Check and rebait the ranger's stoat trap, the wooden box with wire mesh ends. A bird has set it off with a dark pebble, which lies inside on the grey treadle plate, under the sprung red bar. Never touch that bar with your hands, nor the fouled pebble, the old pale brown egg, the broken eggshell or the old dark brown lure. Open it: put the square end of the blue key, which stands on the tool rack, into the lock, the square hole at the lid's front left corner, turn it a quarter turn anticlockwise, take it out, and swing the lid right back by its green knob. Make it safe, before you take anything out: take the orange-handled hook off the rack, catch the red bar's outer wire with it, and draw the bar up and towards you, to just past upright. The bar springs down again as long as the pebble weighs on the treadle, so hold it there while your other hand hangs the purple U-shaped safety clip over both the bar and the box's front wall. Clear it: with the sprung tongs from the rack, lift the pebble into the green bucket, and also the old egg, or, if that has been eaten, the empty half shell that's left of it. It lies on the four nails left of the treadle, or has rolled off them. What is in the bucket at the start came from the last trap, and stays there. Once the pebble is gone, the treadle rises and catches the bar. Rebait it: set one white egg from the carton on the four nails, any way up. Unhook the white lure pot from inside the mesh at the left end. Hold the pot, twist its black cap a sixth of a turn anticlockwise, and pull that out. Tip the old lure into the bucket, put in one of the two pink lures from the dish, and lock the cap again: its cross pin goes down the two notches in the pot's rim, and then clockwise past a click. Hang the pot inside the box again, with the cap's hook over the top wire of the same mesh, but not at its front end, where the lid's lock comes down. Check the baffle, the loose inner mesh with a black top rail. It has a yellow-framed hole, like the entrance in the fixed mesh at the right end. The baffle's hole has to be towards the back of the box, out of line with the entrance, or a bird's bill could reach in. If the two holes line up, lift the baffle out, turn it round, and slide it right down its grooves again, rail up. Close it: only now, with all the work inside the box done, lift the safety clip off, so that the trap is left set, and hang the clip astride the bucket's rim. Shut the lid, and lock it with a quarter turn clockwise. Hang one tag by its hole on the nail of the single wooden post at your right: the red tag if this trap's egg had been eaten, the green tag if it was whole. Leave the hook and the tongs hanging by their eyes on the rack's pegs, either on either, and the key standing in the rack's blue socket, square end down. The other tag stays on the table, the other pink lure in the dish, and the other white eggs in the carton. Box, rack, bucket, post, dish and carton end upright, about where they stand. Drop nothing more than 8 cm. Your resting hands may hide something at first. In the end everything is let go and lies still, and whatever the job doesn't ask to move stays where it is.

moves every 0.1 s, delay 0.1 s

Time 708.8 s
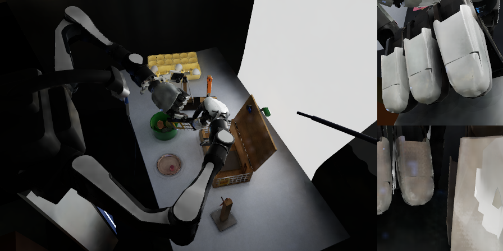C554 R501706408416542534464504407010 L491698413513597481554477419033

R500503488498518501493 L503499501493485507500
R499503490499514501493 L502500502493485506500
R497504490498510501493 L502501502493485506500
R497504493499507501493 L502501501493485505500
R497502495499506501493 L503501502493485503500
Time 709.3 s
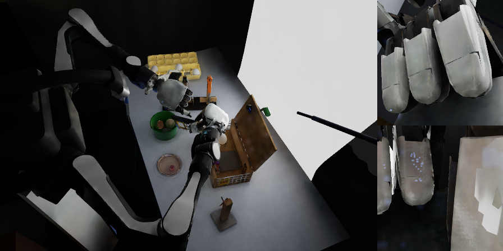C554 R502707405427541554442503419010 L492699414509596472575475439033

R497502496499505501493 L503501502493485503500
R497501496500505500493 L503501503494485503500
R497501496500507500493 L502502501493485505500
R497501497500508501493 L502501500492485505500
R496500496501511501493 L502501501492485505500
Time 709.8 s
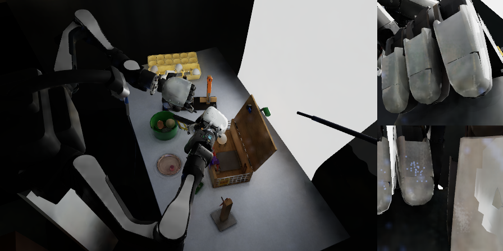C554 R502707404433541562433502426010 L493700416511593464590475464033

R496500496501514500493 L503501502492485505500
R495500495501518500493 L503501502492485506500
R494500495501519501493 L503501501492485506500
R492500496501520501493 L504500502493485505500
R491501498500520501493 L504500502493485505500
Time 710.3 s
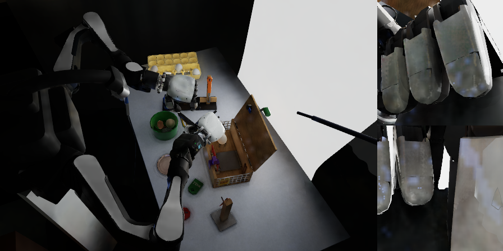C554 R501707402453539579415502448010 L494700418513589456598481490033

R491500499501520501493 L504501501492485505500
R488500502501518501493 L504502502492484505500
R489500503501513500493 L503505500495489504500
R489500504501508500493 L503507498497495502500
R491500504501505500493 L502507496498497501500
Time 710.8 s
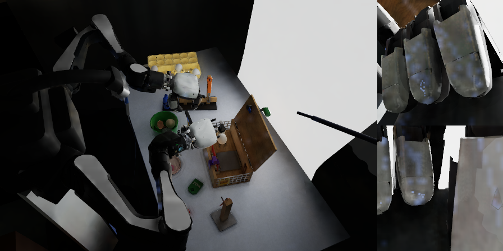C554 R500707401480538590403501477010 L495702419517585450598489514033

R494500503500505501493 L501508498499497501500
R495500502500504501493 L501508498
R496499502501504500493 L501508498499498501500
R496498503501504499493 L501507498498498501500
R497499502 L501504499
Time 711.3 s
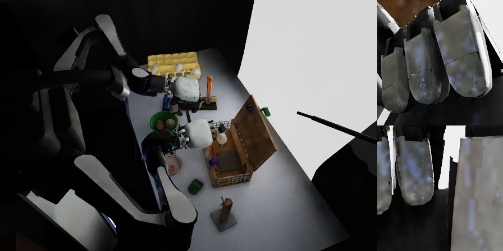C554 R499707401488538592401500487010 L496705418517585449598490516033

R496500503 L501502500
R498499502
hold
hold
L501505498
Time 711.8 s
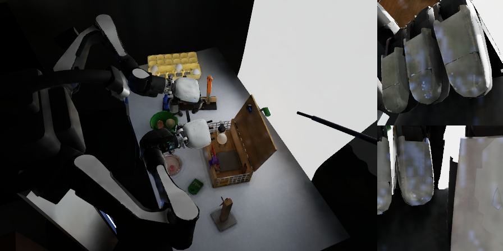C554 R498707401489538592401500488010 L496706418517584449598491517033

L501510496
L500508497
L500508497
L501507498
L500508497
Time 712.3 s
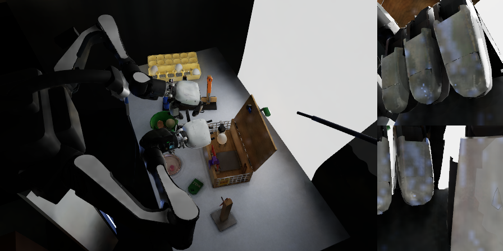C554 R498707401489538592401500488010 L496709416517584449598491517033

L500505498
L500505498
L501505498
L500507498
L500506498
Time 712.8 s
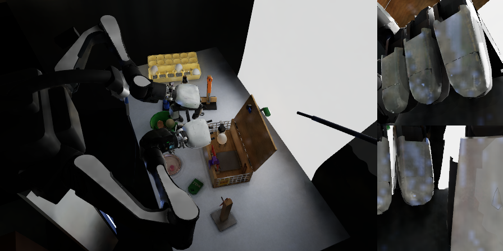C554 R498707401489538592401500488010 L496711415517584449598491517033

L500504499
hold
L501500500500499500464
L500500500500499500464
L500500500500500500477
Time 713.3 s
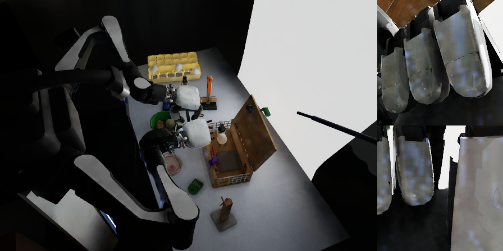C554 R498707401489537592401500488010 L496713415517584449598491518017

L500500499500500500494
L500500500500500500494
L500500500500500500494
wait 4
R500500500500500500533
R500500500500500500533
R500500500500500500526
R499501500500500501516
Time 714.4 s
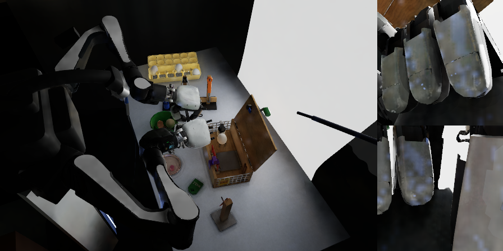C554 R498707401489537592401501488027 L496713415517584449598491518009

R499501500500500500510
R500500500500500500507
R500500500500500500506
R499501500500500501505
R499501500500500501505
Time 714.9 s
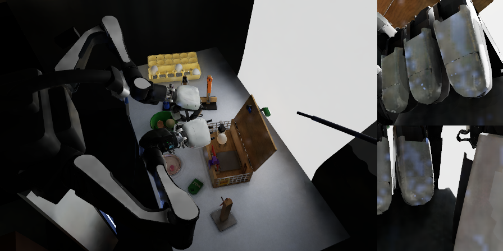C554 R498707401489537592401501488032 L496713415517584449598491518009

R502496486500499499505 L504498494500506498494
R504491472499498497505 L507496487500512497494
R506494472498499497505 L506496490501510497494
R514495468496497493508 L507496492502510496494
R516494465495492488508 L510495490502513495494
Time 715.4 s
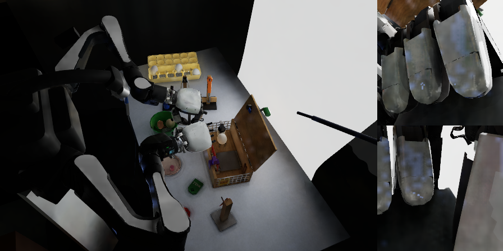C554 R498704395486538592402505483033 L498712410513583446599488506009

R514498470495496492507 L507497492502510497494
R519503468492497492510 L507497491502510497494
R519500472491491489509 L509495487503513495494
R522501470489489488512 L511494483503517494494
R527502466487491489510 L511495483503517494494
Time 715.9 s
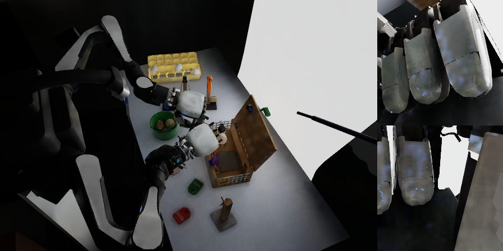C554 R503701386478548585409520465039 L502710404508584446597481485009

R528500465486491489512 L512495483504516495494
R526498466486491490510 L514495484504516495494
R528496465485492490514 L515494483503517494494
R528496464484492491512 L516494484504517493494
R527494463484495492515 L517496485505516494494
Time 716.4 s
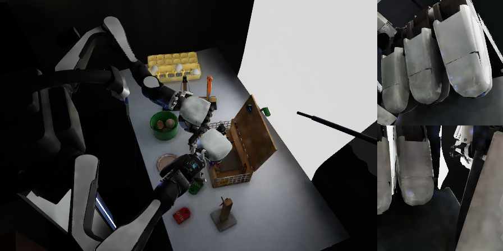C554 R512702373473570566423525442049 L507708396501586449587474458009

R526494461484497493512 L517496485505515494494
R516493475491499496510 L512497490503510496494
R513493474491499497513 L512497491504509496494
R513495469487497496512 L514498490505511496494
R511495472489498497510 L513497490504510496494
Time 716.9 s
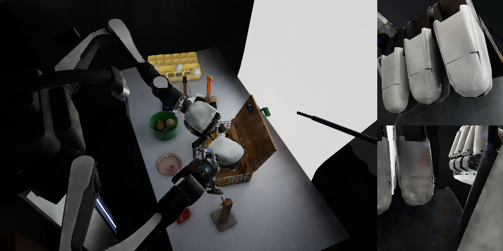C554 R521701358477586545430518431060 L513707390497590456574472439009

R511493471492502498515 L512498491503509497494
R509494467491504498514 L514499492504510496494
R508495463490504499511 L515499492504510496494
R507493463491509499514 L518500491506511495494
R505493463492514500512 L520500490507513495494
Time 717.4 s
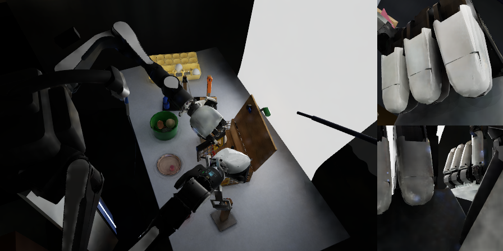C554 R526699342483595526429506430072 L519707386495592462562473426009

R501494476496510500509 L516499492505510496494
R498495483495509501510 L519500493506510495494
R501496478490511500509 L522501492506513495494
R501497480485508500510 L526502490507515494494
R499497487483504501508 L526502489507515495494
